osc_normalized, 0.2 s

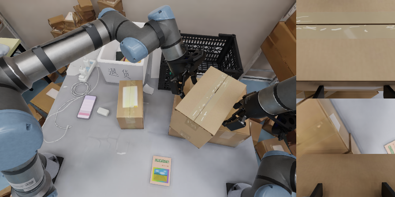R 255 -304 350, 16 25 -95, -85 52 -1, 87. L 342 -162 352, -29 -47 -83, -86 52 0, 88. Camera -42 -47 902, 51 7 -86, 14 -99 0

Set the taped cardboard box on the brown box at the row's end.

[0.045, -0.054, 0.001, -0.006, 0.000, 0.050, -0.99, 0.021, -0.046, -0.003, -0.006, 0.001, 0.042, -1.00]
